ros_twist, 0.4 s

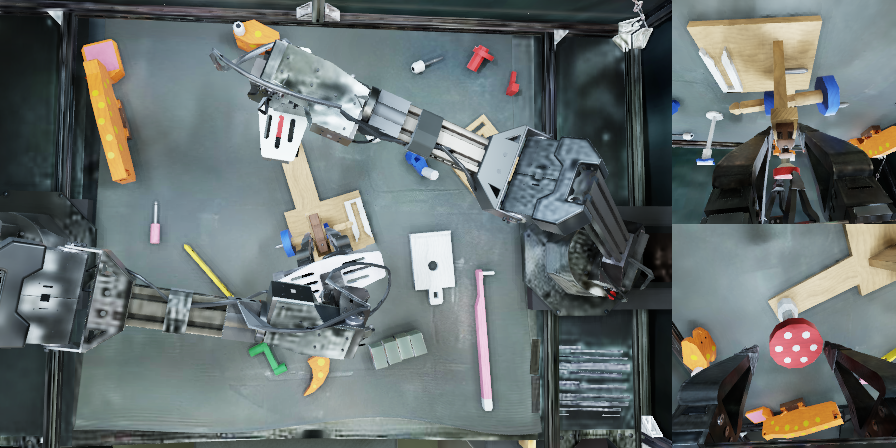R 199 46 141, 1 0 -100, -99 15 -1, 63. L 28 -8 114, 49 13 -86, -30 95 -2, 22. Camera 10 10 846, 5 -6 -100, 1 -100 6

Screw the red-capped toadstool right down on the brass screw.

right_twist: {linear: {x: -0.001, y: 0.000, z: 0.019}, angular: {x: -0.01, y: -0.02, z: 0.92}}
right_gripper: {position: 0.063}
left_twist: {linear: {x: 0.000, y: 0.002, z: -0.004}, angular: {x: 0.00, y: 0.00, z: 0.00}}
left_gripper: {position: 0.000}
